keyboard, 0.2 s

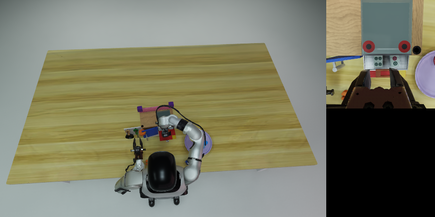R -7 1056 430, -2 97 25, 99 -2 14, 27. L -182 1171 382, -14 -8 99, -99 0 -14, 26. Camera 1299, -1 89 46, 100 1 0

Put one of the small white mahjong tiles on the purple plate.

R> d1 f1 w1 z2
